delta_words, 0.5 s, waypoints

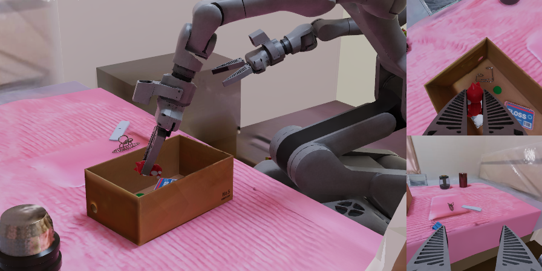R 58 671 2144, -90 37 -24, -27 -3 96, 119. L -142 687 1452, -37 91 -19, -14 15 98, 33. Camera 833, 0 38 92, 100 0 0

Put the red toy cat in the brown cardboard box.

L left 2 down 64 away 1 tipaway 0 close 33
